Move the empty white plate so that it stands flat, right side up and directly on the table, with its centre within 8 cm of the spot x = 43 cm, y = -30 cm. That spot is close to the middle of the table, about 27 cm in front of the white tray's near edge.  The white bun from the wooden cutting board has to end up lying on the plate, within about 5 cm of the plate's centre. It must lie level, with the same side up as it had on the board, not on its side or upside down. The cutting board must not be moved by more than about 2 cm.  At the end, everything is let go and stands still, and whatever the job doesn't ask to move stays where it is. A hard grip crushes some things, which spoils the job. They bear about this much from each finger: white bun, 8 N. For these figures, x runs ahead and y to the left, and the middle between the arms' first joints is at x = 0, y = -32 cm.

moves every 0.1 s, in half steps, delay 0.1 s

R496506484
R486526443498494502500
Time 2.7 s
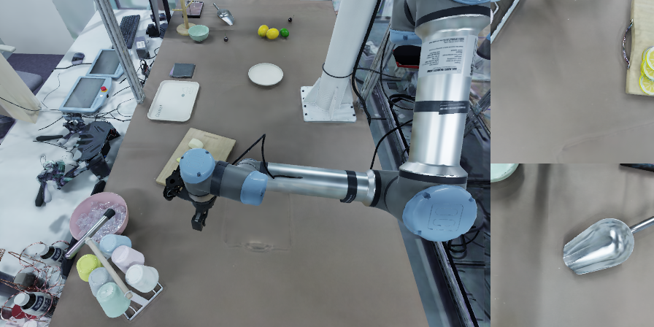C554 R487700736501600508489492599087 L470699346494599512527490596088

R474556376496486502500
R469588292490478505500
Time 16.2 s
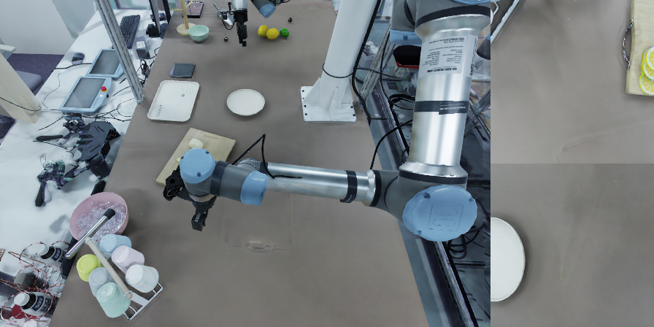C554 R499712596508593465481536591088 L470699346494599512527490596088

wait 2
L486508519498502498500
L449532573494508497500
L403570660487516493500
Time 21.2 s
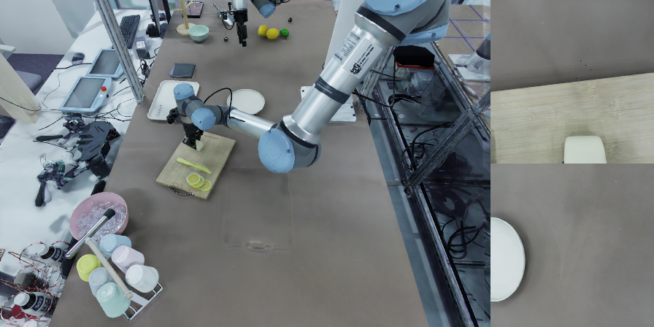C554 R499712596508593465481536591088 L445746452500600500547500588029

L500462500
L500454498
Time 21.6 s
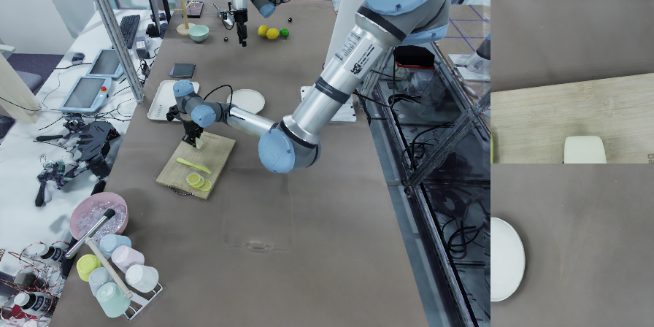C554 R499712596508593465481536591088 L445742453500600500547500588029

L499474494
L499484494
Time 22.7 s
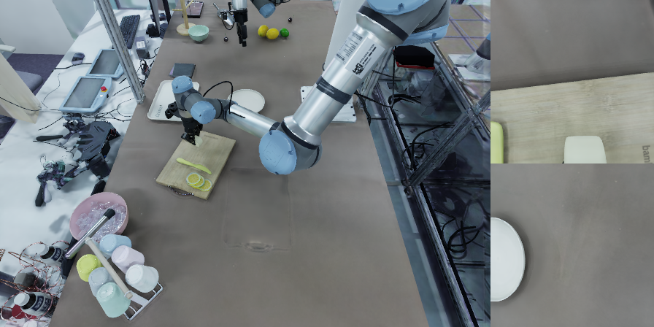C554 R499712596508593465481536591088 L445738452500600500547500588029

L518504538498502500500
L568512634498512500500
L646516759496524500500
L639514745498524500500
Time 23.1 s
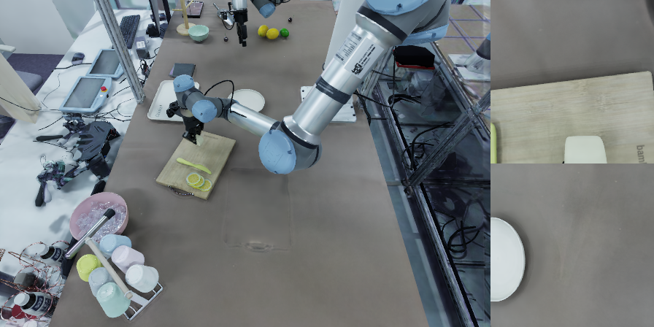C554 R499712596508593465481536591088 L447739457500600499548500588029

L614508696498518500500
L671500748500524500500
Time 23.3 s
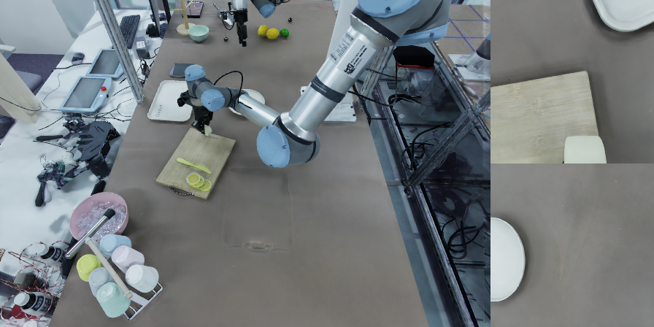C554 R499712596508593465481536591088 L456740473500600499553501585029

L638496691500518500500
L713484762502526500500
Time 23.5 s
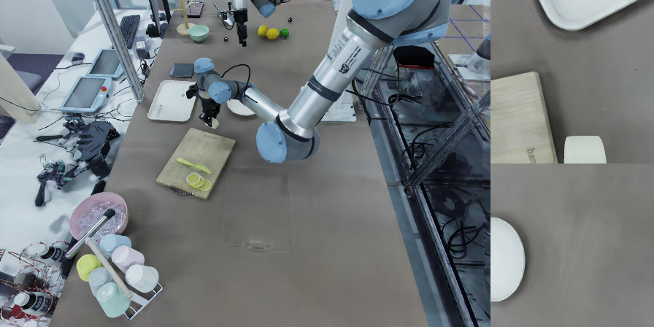C554 R499712596508593465481536591088 L464741485500600498556501583029

L673482706502522500500
L634484654502516500500
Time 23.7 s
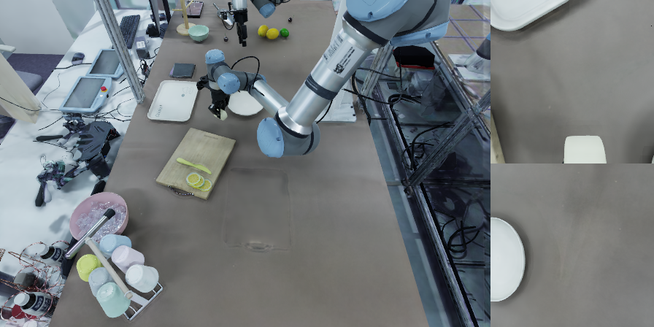C554 R499712596508593465481536591088 L475740499500600498560501580029

L659474667502518500500
L652472650502516500500
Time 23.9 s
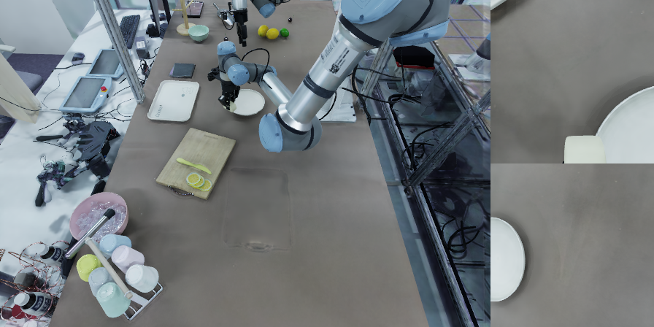C554 R499712596508593465481536591088 L484739510500600499563501577029

L624476620502512500500
L587482584502510500500
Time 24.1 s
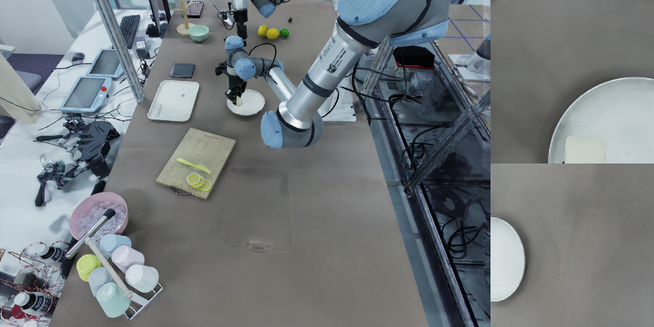C554 R499712596508593465481536591088 L493738519500600499566501575029

L551488549
L527494527
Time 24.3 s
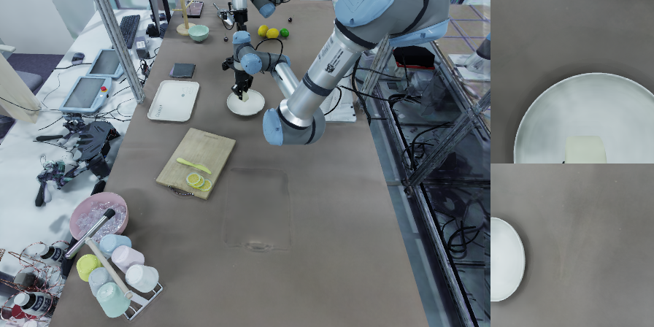C554 R499712596508593465481536591088 L499736524500600499567500574029

L514496515
L509498509
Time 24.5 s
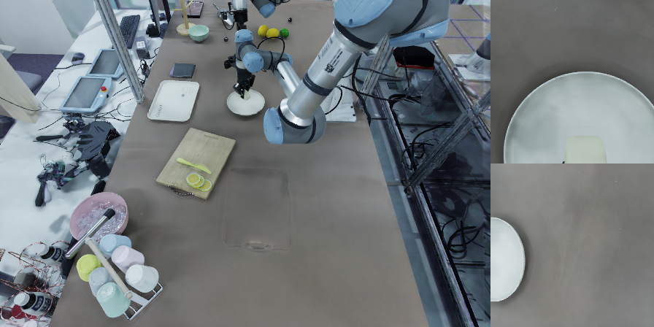C554 R499712596508593465481536591088 L501736526500600499568500573029

L505498508
L502498504
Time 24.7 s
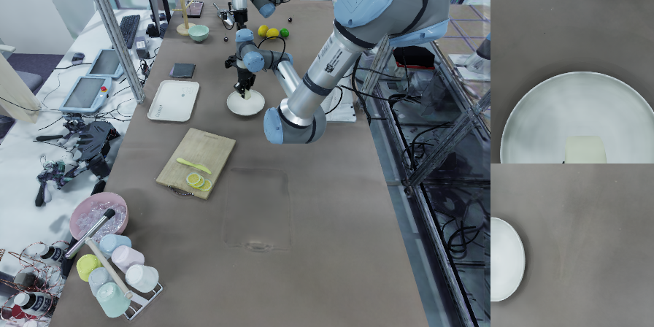C554 R499712596508593465481536591088 L501736527500600500568500573029

hold
hold
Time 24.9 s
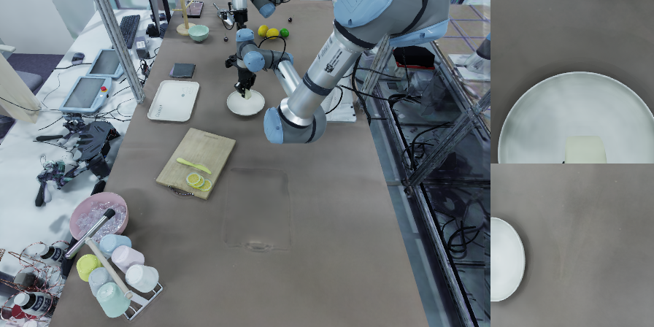C554 R499712596508593465481536591088 L502736527500600500568500573029

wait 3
L498512498
L498524498
L498536498
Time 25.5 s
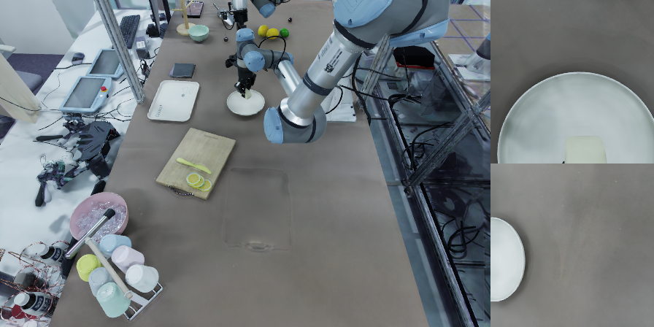C554 R499712596508593465481536591088 L502736527500600500569500573029

L498546496
L500552496500498500500
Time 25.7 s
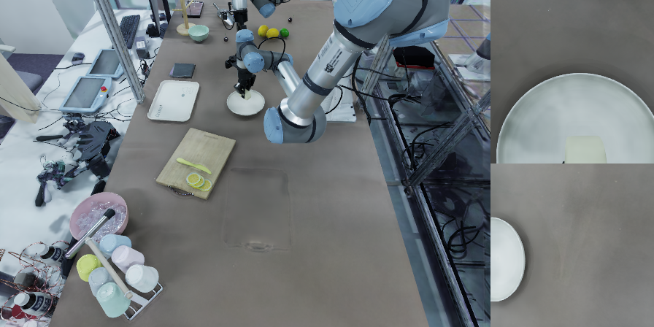C554 R499712596508593465481536591088 L501737527500600500568500573029

L500554496
L500554496
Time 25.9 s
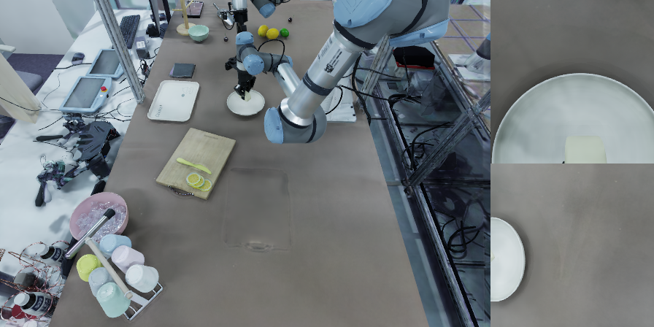C554 R499712596508593465481536591088 L501740527500600500568500573029

L500554496
L502550496
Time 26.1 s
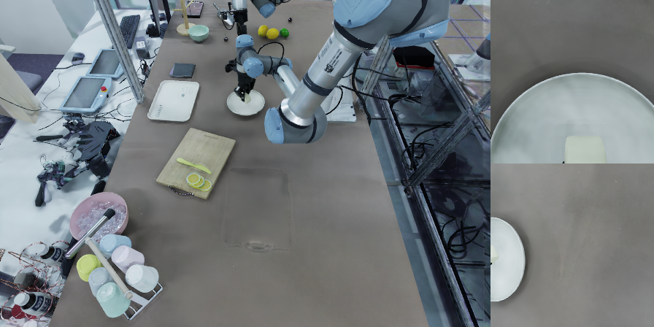C554 R499712596508593465481536591088 L501743527500600500568500573029

L502546496
L502534496500500500540
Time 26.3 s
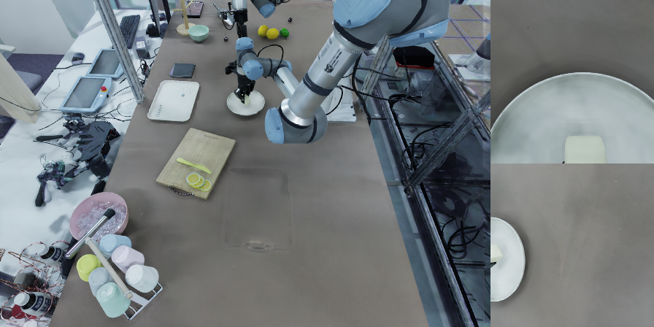C554 R499712596508593465481536591088 L501746527500600500568500573029

L502524496500500500540
L502514496500500500540
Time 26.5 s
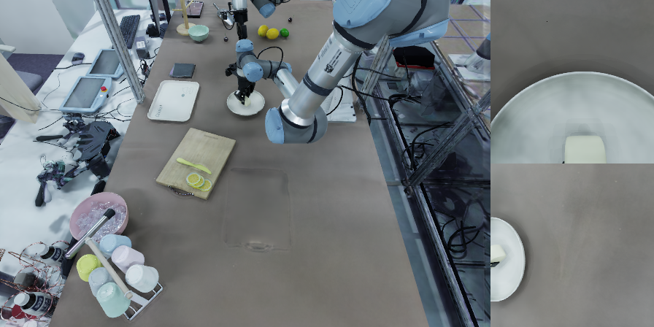C554 R499712596508593465481536591088 L501748527500600500568500573029

L502510496500500500540
L502494496498500500540
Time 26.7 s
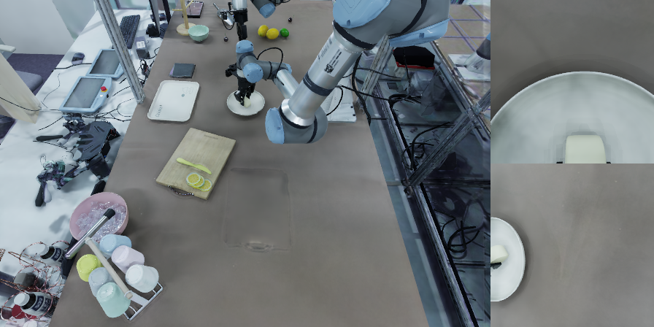C554 R499712596508593465481536591088 L501749527500600501568500573049

L502482496498500500531
L502468498498500500519
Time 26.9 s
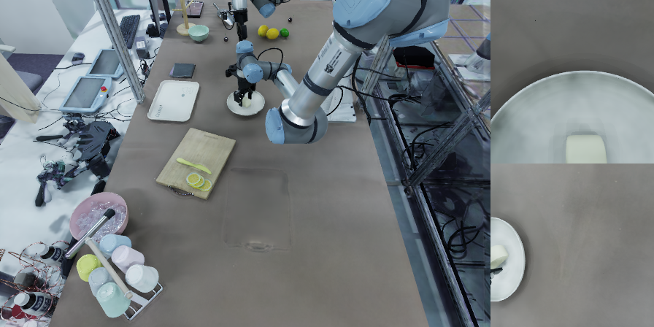C554 R499712596508593465481536591088 L501749527500600500568500573069

L502458500500500500519
L500452498500500500510
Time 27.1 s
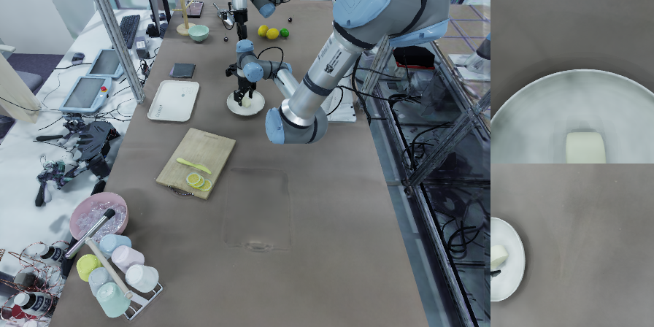C554 R499712596508593465481536591088 L501748527500600500568500573081

L498448498
L498452498
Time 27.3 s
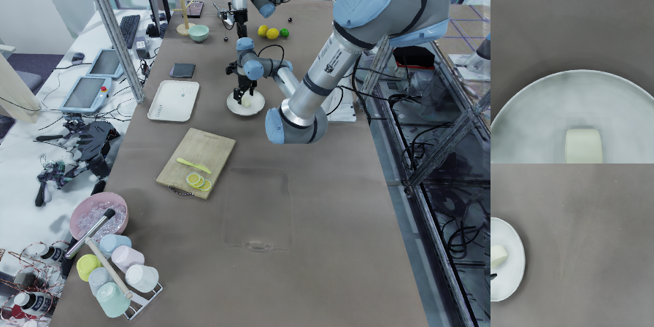C554 R499712596508593465481536591088 L502745527500600500568500573088

L500452496
L501452494
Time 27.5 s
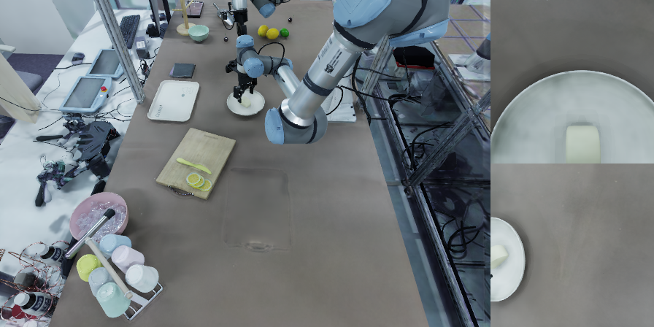C554 R499712596508593465481536591088 L501742527500600500568500573088

L505452491
L507450491
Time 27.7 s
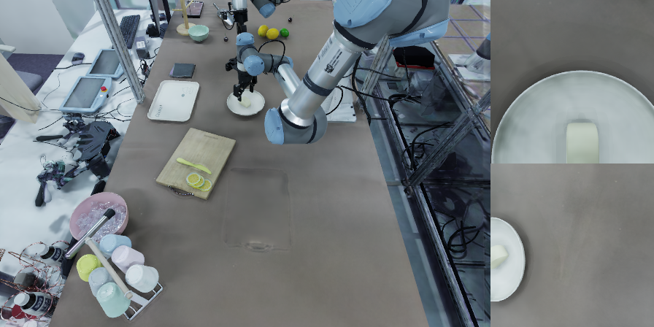C554 R499712596508593465481536591088 L502739527500600500568500573088

L507450491
L507450489
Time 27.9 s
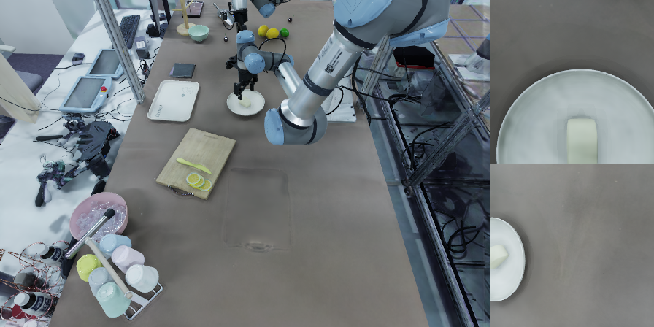C554 R499712596508593465481536591088 L502737526500600500568500573088

L507450489
L507458491
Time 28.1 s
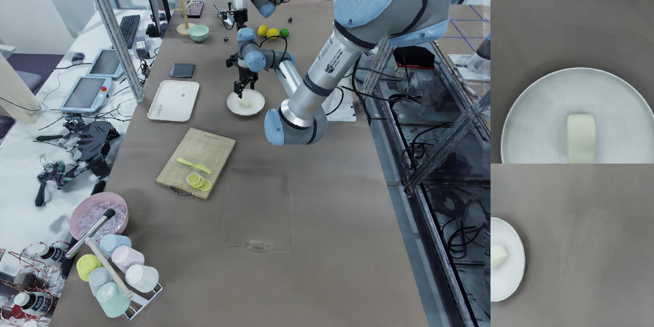C554 R499712596508593465481536591088 L503734526500600500568500573088

L505470493
L502480496
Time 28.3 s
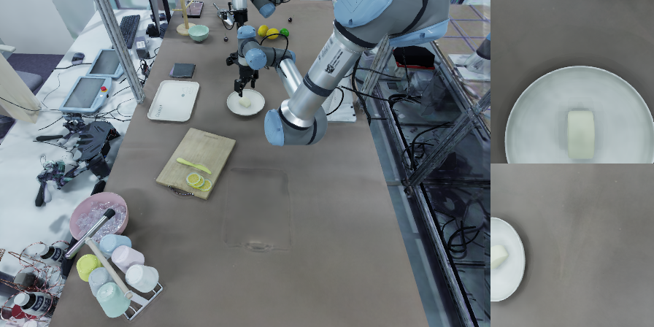C554 R499712596508593465481536591088 L503731525500600500568500573088

L500488496
L500492498
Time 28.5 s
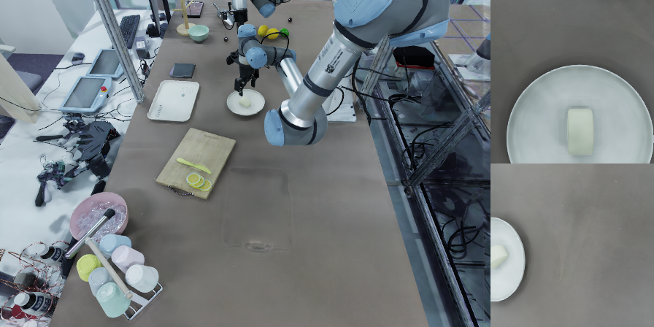C554 R499712596508593465481536591088 L503730525500600500568500573088

L500494498
L500496498
